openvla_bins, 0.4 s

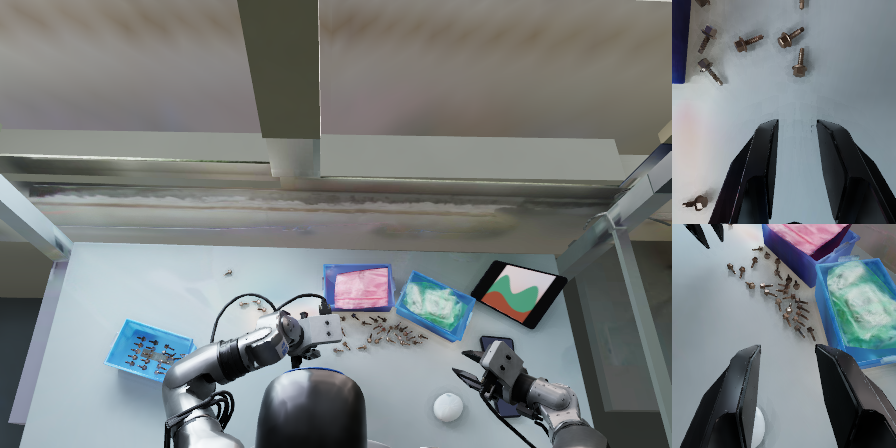R 224 246 889, -70 -18 69, 58 -71 40, 32. L -39 243 991, 38 40 83, 14 87 -48, 23. Camera 1031, 2 -45 -89

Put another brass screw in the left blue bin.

128 128 128 128 128 128 98 137 130 130 129 130 132 76
